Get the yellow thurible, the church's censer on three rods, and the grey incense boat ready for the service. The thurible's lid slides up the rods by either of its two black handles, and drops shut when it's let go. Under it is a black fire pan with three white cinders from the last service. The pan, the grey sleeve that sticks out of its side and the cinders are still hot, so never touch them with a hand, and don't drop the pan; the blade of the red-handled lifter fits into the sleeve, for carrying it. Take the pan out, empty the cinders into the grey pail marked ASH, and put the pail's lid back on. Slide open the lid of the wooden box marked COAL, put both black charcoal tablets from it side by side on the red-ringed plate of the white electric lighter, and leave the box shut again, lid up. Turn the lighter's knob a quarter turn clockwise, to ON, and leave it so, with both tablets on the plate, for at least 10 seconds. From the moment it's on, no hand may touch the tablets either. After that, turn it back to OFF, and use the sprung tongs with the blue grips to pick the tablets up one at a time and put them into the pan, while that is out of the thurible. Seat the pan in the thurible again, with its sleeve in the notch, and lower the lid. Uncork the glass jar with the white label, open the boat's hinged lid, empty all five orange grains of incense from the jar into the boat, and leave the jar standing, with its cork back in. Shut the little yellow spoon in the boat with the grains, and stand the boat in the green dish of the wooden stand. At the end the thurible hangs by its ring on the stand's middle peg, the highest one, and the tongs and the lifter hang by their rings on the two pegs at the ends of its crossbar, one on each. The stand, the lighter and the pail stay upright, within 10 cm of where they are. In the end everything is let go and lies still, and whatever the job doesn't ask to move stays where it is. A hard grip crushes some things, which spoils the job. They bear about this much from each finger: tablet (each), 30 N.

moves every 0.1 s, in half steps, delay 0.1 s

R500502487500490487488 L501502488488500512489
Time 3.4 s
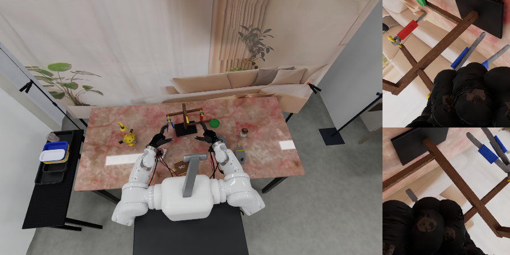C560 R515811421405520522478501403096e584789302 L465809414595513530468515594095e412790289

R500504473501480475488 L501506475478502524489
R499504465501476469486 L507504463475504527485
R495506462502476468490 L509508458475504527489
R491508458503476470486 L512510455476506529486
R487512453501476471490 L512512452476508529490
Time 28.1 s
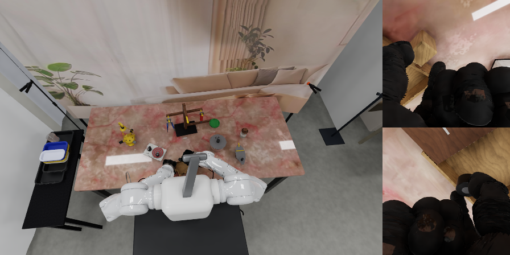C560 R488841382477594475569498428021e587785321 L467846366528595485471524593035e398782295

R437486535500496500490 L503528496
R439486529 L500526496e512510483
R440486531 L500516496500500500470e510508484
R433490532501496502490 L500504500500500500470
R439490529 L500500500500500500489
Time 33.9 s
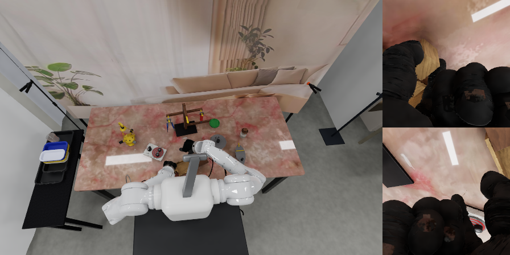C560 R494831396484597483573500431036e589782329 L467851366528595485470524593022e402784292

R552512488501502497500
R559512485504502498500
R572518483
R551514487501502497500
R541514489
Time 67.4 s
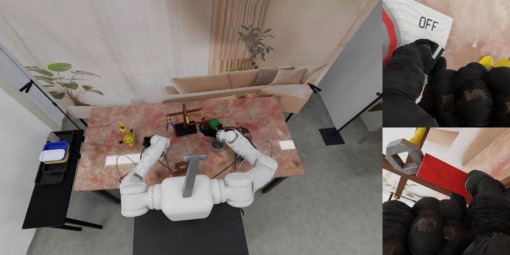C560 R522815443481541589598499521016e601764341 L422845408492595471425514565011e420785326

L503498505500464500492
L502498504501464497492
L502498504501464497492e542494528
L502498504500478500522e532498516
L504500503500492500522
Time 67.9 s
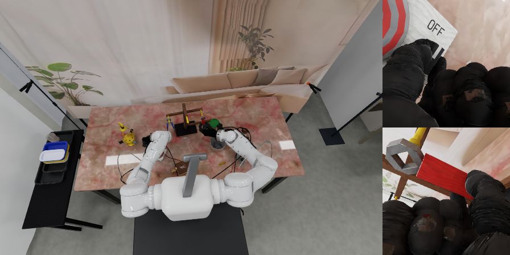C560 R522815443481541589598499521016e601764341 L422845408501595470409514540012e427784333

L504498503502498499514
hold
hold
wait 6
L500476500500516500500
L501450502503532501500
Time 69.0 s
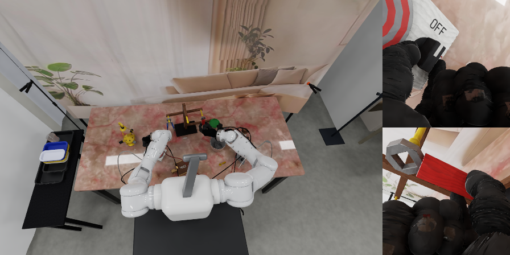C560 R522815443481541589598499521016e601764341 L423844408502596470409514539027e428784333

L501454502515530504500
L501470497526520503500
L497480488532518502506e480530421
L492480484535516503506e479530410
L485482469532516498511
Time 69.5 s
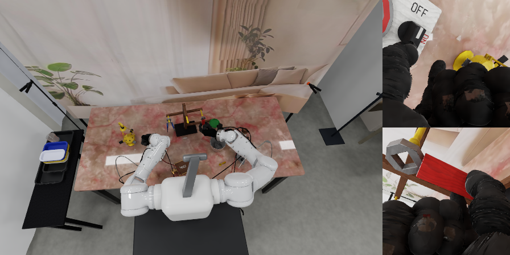C560 R522815443481541589598499521016e601764341 L422834409494599491419501559030e419788319

L476476465534518497509
L466470456534518497500
L463470451531518494500
L454466446530520492500
L450462442529520491500
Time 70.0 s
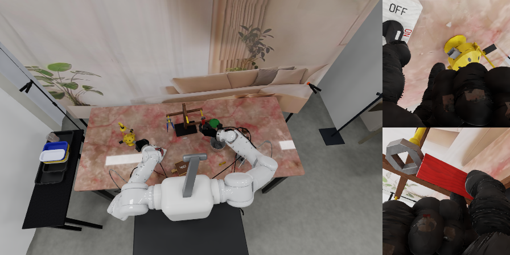C560 R522815443481541589598499521016e601764341 L416827401500597522429485569039e406786293

L442460439528520489500
L438458441526520485500e458418371
L433458443524520484500
L429460445522520481500
L428460452519518480500
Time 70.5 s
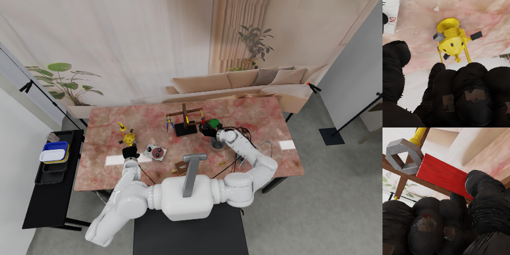C560 R522815443481541589598499521016e601764341 L403815388523587544441476577039e395769264

L427462458518514478500
L429466472517514474500
L431470482516512473500
L437470497515510471500
L442472508514510469500
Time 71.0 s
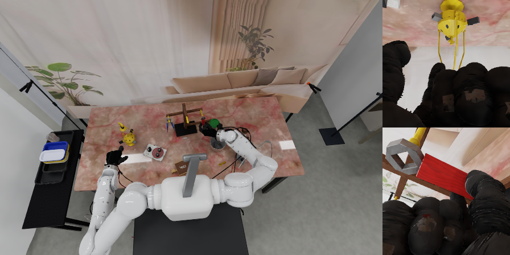C560 R522815443481541589598499521016e601764341 L389805382550569552447477582039e396759253

L448472525514510469500
L451476537513508467500
L462480551512506465500
L469486559510506466500
L477490568509506467500
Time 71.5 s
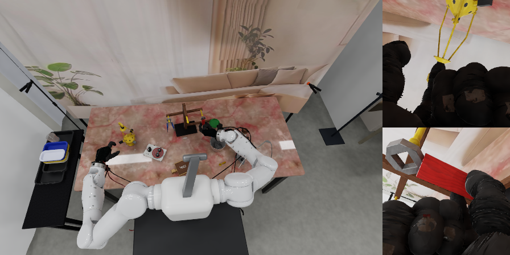C560 R522815443481541589598499521016e601764341 L379799389573543553448484584039e390762263

L482494573509502467500
L491496555507502477500
L494498558504502480500
L495498569504500476500
L496496571507500477500
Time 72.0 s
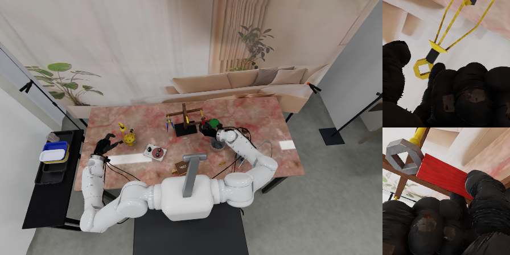C560 R522815443481541589598499521016e601764341 L376798405582521553447493584039e386767279

L498498543505500487500
L499498536504500489500
L502500537503500488500
L503500539503498488500
L502500532504498489500
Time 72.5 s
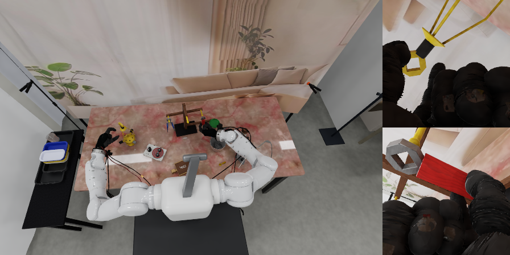C560 R522815443481541589598499521016e601764341 L375798416584509554446497584039e388772292

L501500526503500492500
L501500521501500493500
L500498518
L501502517502500495500
L501502517502500495500
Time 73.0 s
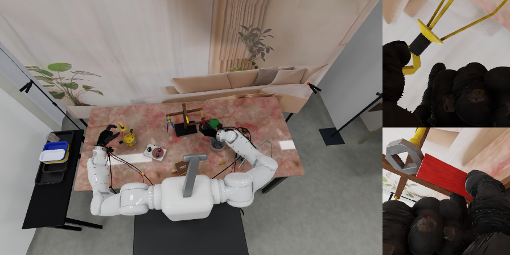C560 R522815443481541589598499521016e601764341 L375798421584503554446499584039e390774298

L503502516501500493500
L501498511
L503500505
hold
hold
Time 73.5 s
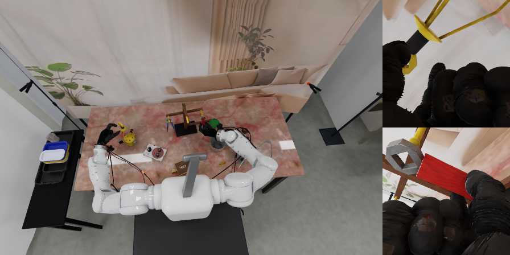C560 R522815443481541589598499521016e601764341 L376798424584500555445501584039e391775301

hold
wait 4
L509500505500506500500
L519500511500514500500
L523500516500518500500
L522498518500516500500
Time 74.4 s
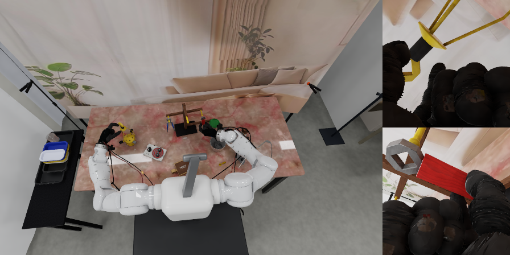C560 R522815443481541589598499521016e601764341 L379798425587500549451501587039e391775305

L522498518500516500500
L519498516500514500500
L512498512500510500500
L505498506500504500460
L501500502500500500460
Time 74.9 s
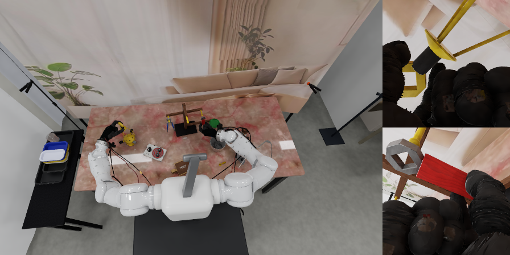C560 R522815443481541589598499521016e601764341 L383798428592500538462501592027e392773313

L500502500500500500489
L500502500500500500490
L500502500500500500490
L502488499
L500472500
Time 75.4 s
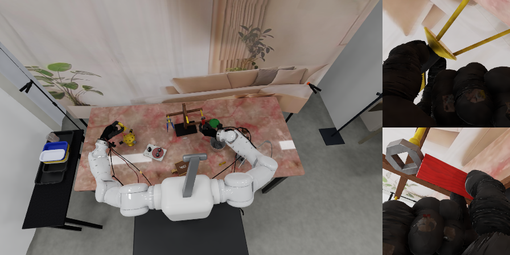C560 R522815443481541589598499521016e601764341 L383798428592500538462501592014e392773314

L499474498
L496482500
L496492500
L496492502
L496492502
L496492502
L496492502
L498494501
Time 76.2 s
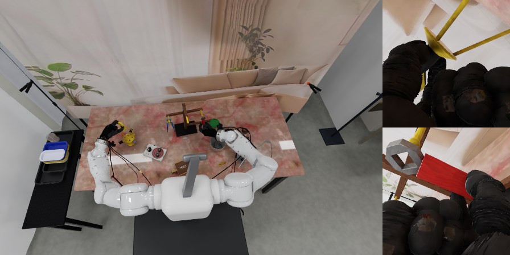C560 R522815443481541589598499521016e601764341 L384795428593500538462501593014e391773312

L498496501
hold
hold
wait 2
Le479478497
Le461454497
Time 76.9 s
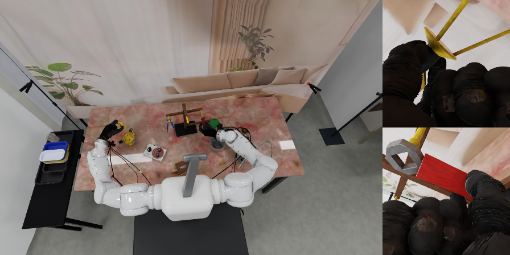C560 R522815443481541589598499521016e601764341 L383794428592499539461500592014e391772312

L505510496495504504490e454442502
L505512496e465450506
L490500498
L471482500504492498490
L470478501505492497490
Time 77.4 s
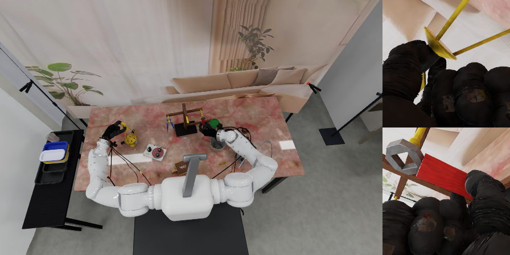C560 R522815443481541589598499521016e601764341 L386797428594502535465502594014e385765312

L482488500
L493496499
L495502498
hold
hold
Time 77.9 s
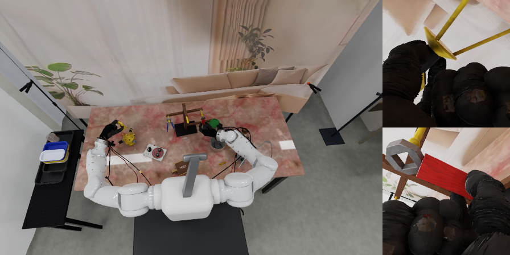C560 R522815443481541589598499521016e601764341 L383795428593501537463501593014e383762312

hold
L499500489500482500490
L503500479500466500490
L517508465498466501490
L521510465497466499490
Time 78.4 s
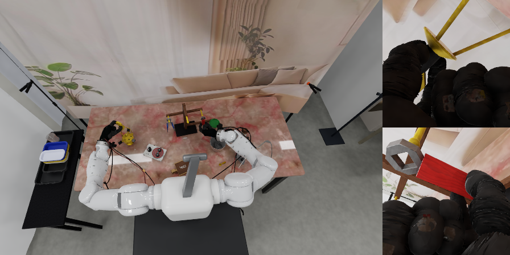C560 R522815443481541589598499521016e601764341 L382794427585500553447500585014e380760304

L518508467499466498490
L517506470500466500490
L517506470498464501490
L515502471499464498490
L516502473499464498490
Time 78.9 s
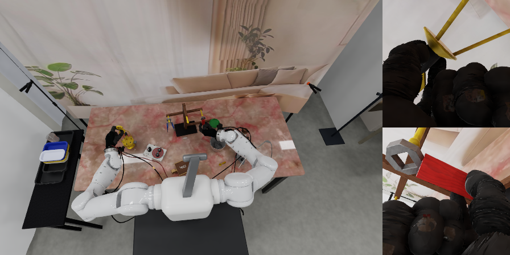C560 R522815443481541589598499521016e601764341 L383795420561500579421500561014e378756292

L515504475500464500490
L517502474502464499490
L515502475501464497490
L514500478501466497490
L513500481501470497490
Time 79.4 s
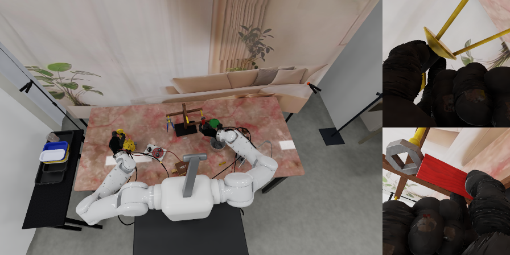C560 R522815443481541589598499521016e601764341 L384795413530500595405499530014e381762289

L509500487501478497490
L506504495502490499490
L504506498501496502490
L501512497501496502490
L504516498e521524492
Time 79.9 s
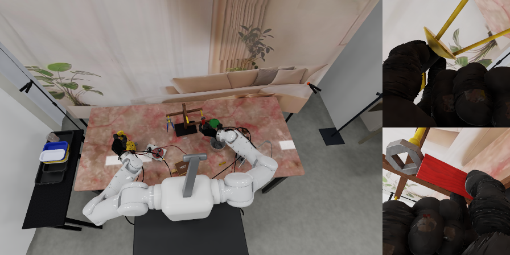C560 R522815443481541589598499521016e601764341 L385797411517500599401500517014e386769289

L502510499e516520492
L499506498
hold
hold
L499502498497498499528
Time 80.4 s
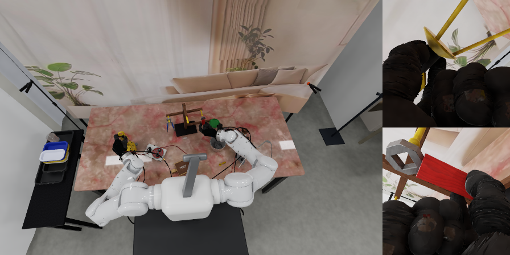C560 R522815443481541589598499521016e601764341 L386798411516499599401500516014e388771288

L499502498497498499528
L502502499500500500518
L502506499
L501506497
hold
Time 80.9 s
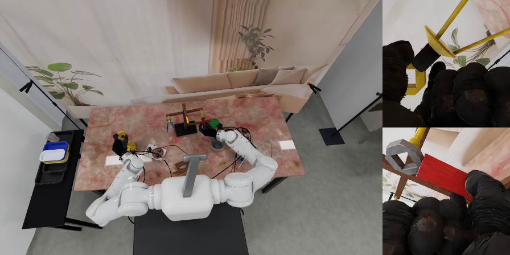C560 R522815443481541589598499521016e601764341 L386798411516499599401500516034e388771288

hold
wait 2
L500500500498516501500
L500500500498532501500
L496500500496538502500
L495500498497538504500
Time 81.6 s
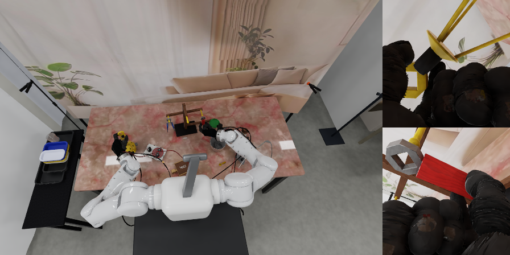C560 R522815443481541589598499521016e601764341 L387798411530500595405501530035e384765287

L493500499497538504500
L491502500497538504500
L491500500497536504500
L490500498497536504500
L491500500499538503500
